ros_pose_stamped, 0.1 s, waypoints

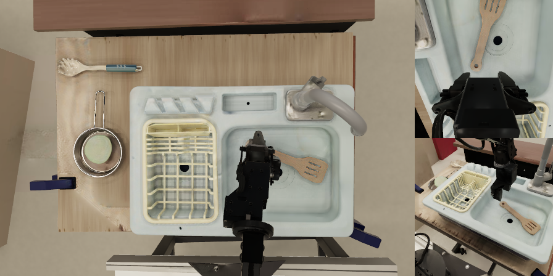R 288 -44 106, 2 -5 -100, -99 15 -3, 44. Camera 347 -15 788, -3 7 -100, -5 -100 -7
pose: {position: {x: 0.2882, y: -0.0439, z: 0.1064}, orientation: {x: 0.653, y: -0.757, z: 0.026, w: 0.006}}
gripper: {position: 0.0436}

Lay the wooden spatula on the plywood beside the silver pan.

pose: {position: {x: 0.2846, y: -0.0804, z: 0.0897}, orientation: {x: 0.597, y: -0.802, z: 0.009, w: 0.008}}
gripper: {position: 0.0424}
